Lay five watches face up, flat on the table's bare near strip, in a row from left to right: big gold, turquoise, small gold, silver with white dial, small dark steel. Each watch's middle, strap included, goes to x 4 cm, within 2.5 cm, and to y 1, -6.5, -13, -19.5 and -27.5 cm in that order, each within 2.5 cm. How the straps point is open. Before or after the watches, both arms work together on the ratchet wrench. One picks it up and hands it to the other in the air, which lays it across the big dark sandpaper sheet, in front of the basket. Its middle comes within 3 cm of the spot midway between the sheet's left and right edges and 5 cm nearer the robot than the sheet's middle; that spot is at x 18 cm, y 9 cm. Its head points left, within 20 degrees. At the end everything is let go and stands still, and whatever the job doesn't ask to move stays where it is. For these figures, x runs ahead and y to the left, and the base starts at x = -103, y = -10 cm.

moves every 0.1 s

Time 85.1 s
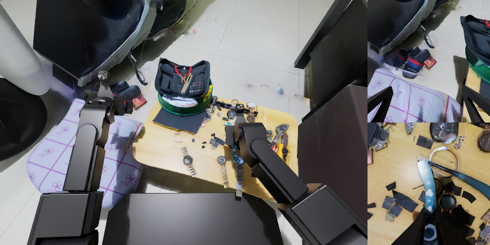C560 R544645317502593535600497500014e587602237 L434617347490554584599516502099e427605231

R461499473499495503490
R470500481500496502490
R472499483500496502490
R471498481501497501490
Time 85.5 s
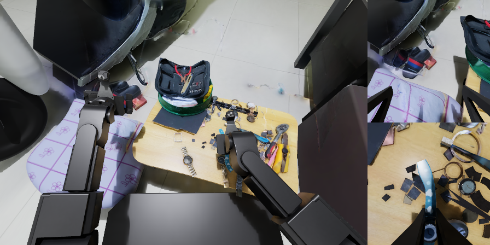C560 R536645309502593536600497504014e583604233 L434617347490554584599516502099e427605231

R461499473500495503490
R469501478498496503490e489505494
R474501482499497502490
R474501484501497501490
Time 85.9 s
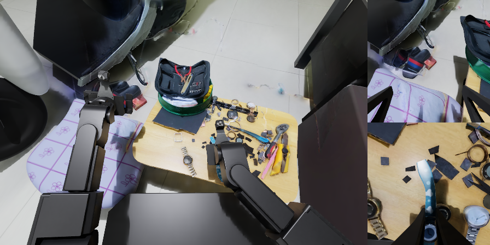C560 R527646301500594535600497508014e580606230 L434617347490554584599516502099e427605231

R470502480500496502490
R475503483499497503490
R486507493
R491511499
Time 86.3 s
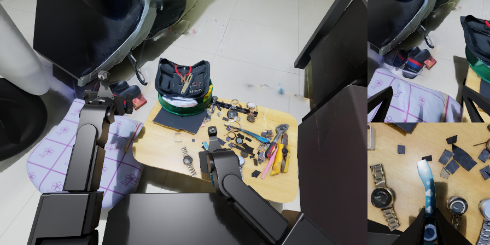C560 R521647297497593537599498511014e577607227 L434617347490554584599516502099e427605231

R492515497
R492517494497499501490
R494515495
R494511497
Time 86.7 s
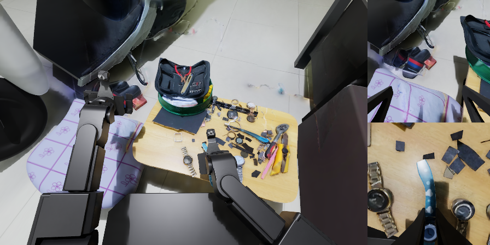C560 R521651297497593537599498512014e576607226 L434617347490554584599516502099e427605231

R494510496
R493511496
R493512496
R493511496
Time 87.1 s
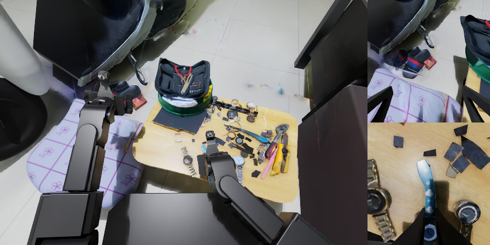C560 R520654296497593536599498512014e576607226 L434617347490554584599516502099e427605231

R494508497
R494505497
R493504497498500501525
R493504497499500501525
